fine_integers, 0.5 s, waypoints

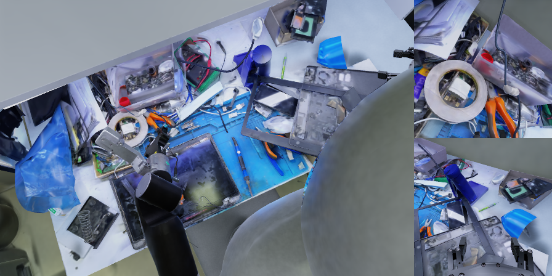R 254 -425 261, 74 34 -58, 41 -91 -3, 69. L 399 162 63, 72 -12 -68, 30 -83 46, 31. Camera 129 123 819, 26 -12 -96, -43 -90 0
25416,-42474,26117,-25627,-5237,-13147,6940,39897,16250,6316,25253,6740,10370,3083

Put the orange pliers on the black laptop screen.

25416,-42474,26117,-25627,-5237,-13147,6940,42064,15047,3652,25271,6745,10387,3054
